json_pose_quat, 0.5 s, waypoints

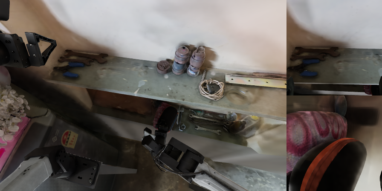R 302 47 85, 90 3 -44, 44 1 90, 98. L 268 359 766, 83 3 -56, 3 -100 -1, 98. Camera 57 -1 1013, 41 20 -89, 23 -97 -11
{"right": {"position": [0.302, 0.047, 0.085], "rotation": [0.365, 0.590, 0.610, 0.382], "gripper": 0.098}, "left": {"position": [0.268, 0.359, 0.766], "rotation": [0.010, -0.883, -0.009, -0.470], "gripper": 0.098}}

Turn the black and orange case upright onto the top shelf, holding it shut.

{"right": {"position": [0.304, 0.047, 0.099], "rotation": [0.387, 0.583, 0.595, 0.395]}}
